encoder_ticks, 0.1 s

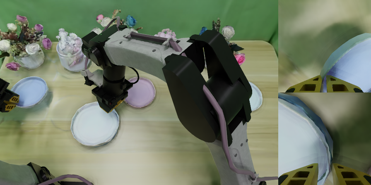R joints 47 127 99 -65 -15 -5, 250 100 34, -23 15 -96, 75 -60 -28, 15. L joints 42 94 60 -53 15 -22, 243 392 61, 21 -15 -97, 87 -43 25, 2. Camera 1 2 589, 48 2 -88, 3 -100 -1
2579,3491,3174,1309,1874,1988,15,2522,3118,2733,1445,2215,1799,2

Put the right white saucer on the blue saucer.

2560,3465,3249,1242,1877,1974,15,2440,3018,2688,1369,2231,1961,0
